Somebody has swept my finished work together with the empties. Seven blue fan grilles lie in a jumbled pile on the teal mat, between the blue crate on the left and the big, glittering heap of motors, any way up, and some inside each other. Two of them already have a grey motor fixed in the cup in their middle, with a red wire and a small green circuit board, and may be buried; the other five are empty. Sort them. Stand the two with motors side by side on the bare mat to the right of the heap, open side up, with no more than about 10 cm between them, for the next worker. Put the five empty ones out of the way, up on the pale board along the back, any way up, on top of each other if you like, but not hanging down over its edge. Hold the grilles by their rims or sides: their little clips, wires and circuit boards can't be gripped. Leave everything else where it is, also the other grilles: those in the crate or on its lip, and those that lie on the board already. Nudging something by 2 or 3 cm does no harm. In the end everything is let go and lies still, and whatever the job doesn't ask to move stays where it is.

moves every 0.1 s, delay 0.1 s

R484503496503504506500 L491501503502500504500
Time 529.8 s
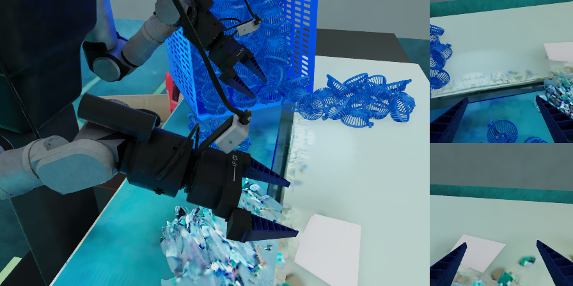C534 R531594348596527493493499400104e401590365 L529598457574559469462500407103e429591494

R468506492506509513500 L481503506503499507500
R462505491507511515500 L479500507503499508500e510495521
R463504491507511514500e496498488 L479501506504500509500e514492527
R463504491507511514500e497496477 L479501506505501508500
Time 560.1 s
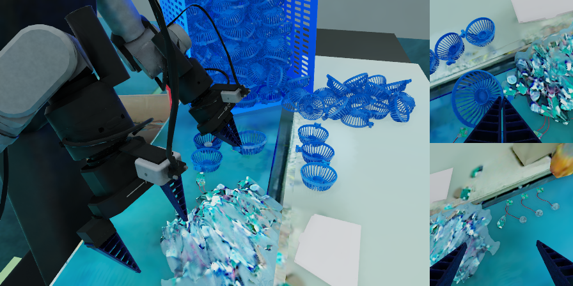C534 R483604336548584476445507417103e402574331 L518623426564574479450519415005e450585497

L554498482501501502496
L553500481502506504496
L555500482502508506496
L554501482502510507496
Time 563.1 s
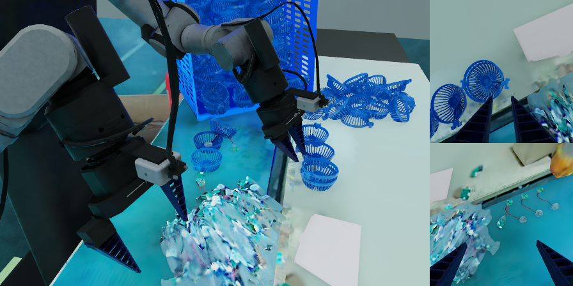C534 R483604336548584476445507417103e402574331 L548622415550582472436513424030e473570483

L468514522496496504500e473525523
L464512529496494504500e467526525
L461510534496492504500e461525527
L460506541496490504500e456523528
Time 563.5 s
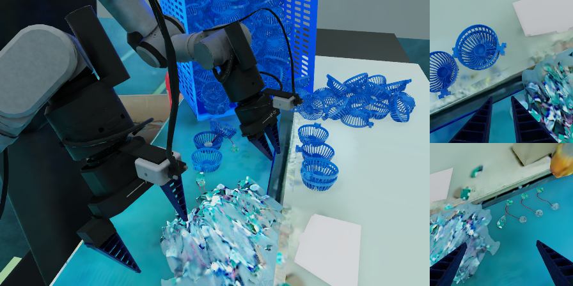C534 R483604336548584476445507417103e402574331 L534627425547583471441505419030e461579492

L459502545496490503500e452520528
L460498548497489502500e450515527
L461495550499488501500e451510525
L463491548500489501500e454506522
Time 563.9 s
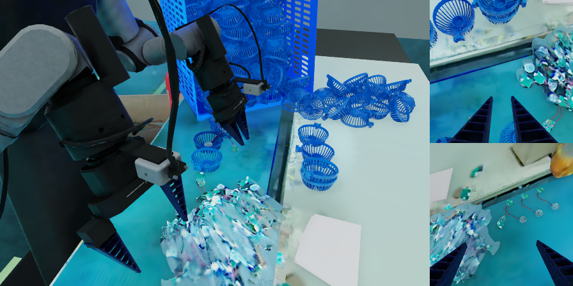C534 R483604336548584476445507417103e402574331 L518628444548584475454499411030e442586502

L467490543501490500500e458502518
L473490537501491500500e465499515
L478492528501494500500e473498511
L488494517501496500500e484498506
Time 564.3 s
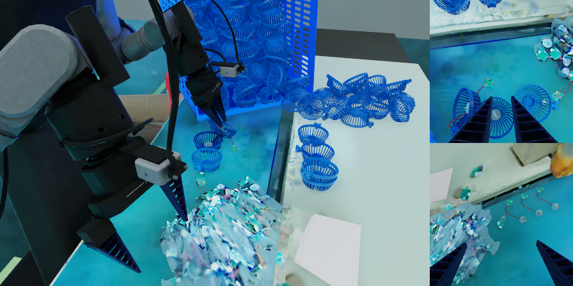C534 R483604336548584476445507417103e402574331 L505624460550585482467500406030e427588509

L495497507e494499502
hold
hold
hold
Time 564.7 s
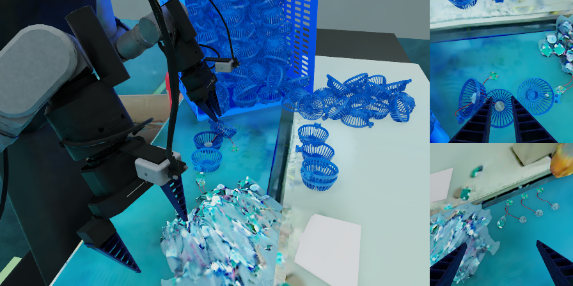C534 R483604336548584476445507417103e402574331 L502623463551585484469500405030e423587510

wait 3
L487507483504506498500
L473514467507512497500
L462519454507516498500
L464518456508516498500
L463519455509516498500
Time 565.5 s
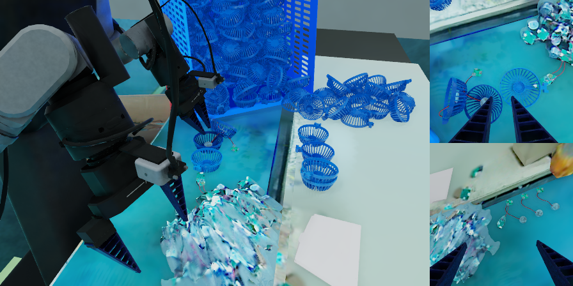C534 R483604336548584476445507417103e402574331 L493629452552584485456512411030e420589507

L464518456509515497500
L477511473505510499500
L491504490501504501500e504500499
hold
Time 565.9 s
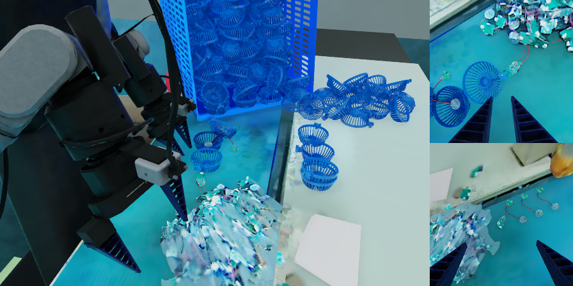C534 R483604336548584476445507417103e402574331 L482634439552584485443521421030e418590502

hold
hold
hold
L502505500500507500500
L504509502500514501500
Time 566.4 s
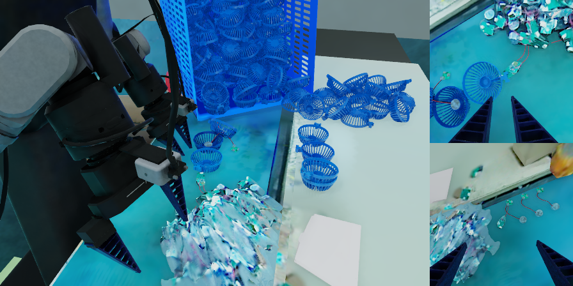C534 R483604336548584476445507417103e402574331 L482635438551584483441521422030e420590503

L508510505500515501500
L509509504499515500500
L511516500499510500500
L514522496500505500500
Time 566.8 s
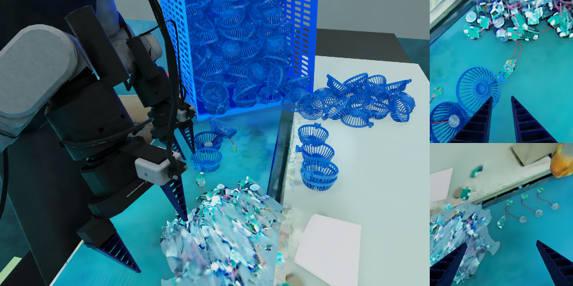C534 R483604336548584476445507417103e402574331 L484639439545585472425519436030e424586512

L509514497
L505507499
L504505497
L503503498500500499471
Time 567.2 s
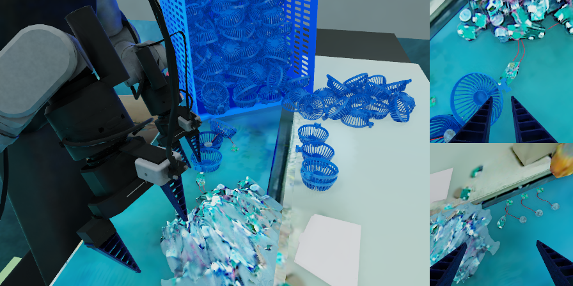C534 R483604336548584476445507417103e402574331 L487645438544585471423519439030e426586513

L502500499500500499471
L500500499500500500484
L499500499500500500495
hold
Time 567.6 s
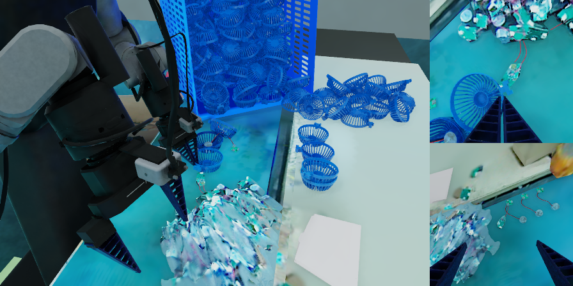C534 R483604336548584476445507417103e402574331 L488645438545585472424520439005e427586512

hold
L505480495
L510460492
L511468493
